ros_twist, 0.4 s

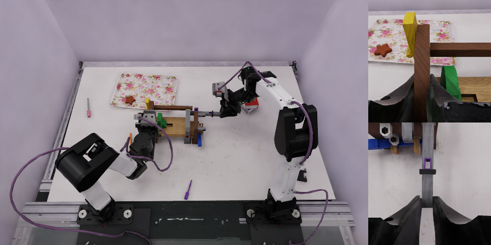R 380 -137 109, 1 71 -70, 100 -4 -2, 13. L 350 149 125, 100 -2 1, -2 -100 1, 14. Camera -189 24 952, 53 -1 -85, 0 -100 0

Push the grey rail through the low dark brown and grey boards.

right_twist: {linear: {x: 0.005, y: 0.046, z: 0.003}, angular: {x: -0.04, y: 0.01, z: 0.03}}
right_gripper: {position: 0.010}
left_twist: {linear: {x: -0.001, y: 0.000, z: 0.000}, angular: {x: 0.01, y: 0.00, z: 0.02}}
left_gripper: {position: 0.000}
